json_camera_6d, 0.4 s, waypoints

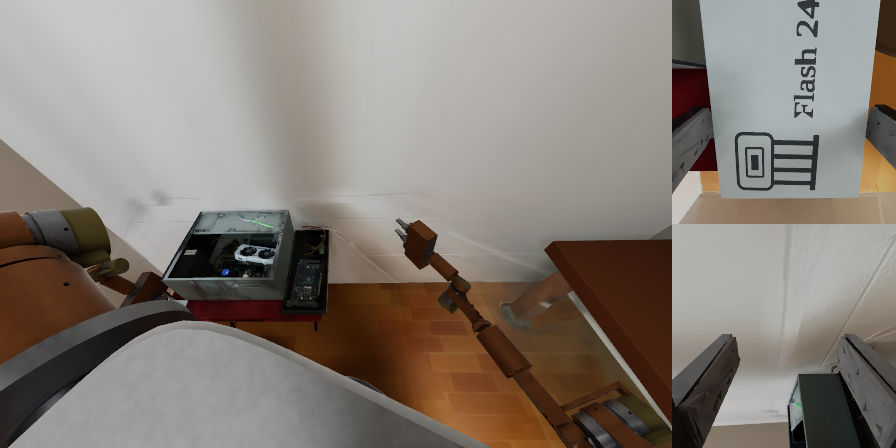R 235 10 840, -45 -58 68, 12 71 69, 44. L -678 336 907, 24 65 72, -1 75 -66, 68. Base. Head 23 49. Camera 919, -4 -67 -75
{"right": {"position": [0.235, 0.010, 0.840], "rotation": [0.885, -0.391, 0.254, 0.116, 0.713, 0.692], "gripper": 0.044}, "left": {"position": [-0.678, 0.336, 0.907], "rotation": [0.970, -0.152, -0.187, -0.011, 0.747, -0.664], "gripper": 0.068}, "base": [0.000, 0.000, 0.000], "head": [0.397, 0.852]}

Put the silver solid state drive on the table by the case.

{"right": {"position": [0.235, 0.010, 0.840], "rotation": [0.884, -0.393, 0.254, 0.118, 0.713, 0.691], "gripper": 0.044}, "left": {"position": [-0.677, 0.342, 0.915], "rotation": [0.970, -0.152, -0.189, -0.013, 0.746, -0.665], "gripper": 0.062}, "base": [0.000, 0.000, 0.000], "head": [0.398, 0.851]}
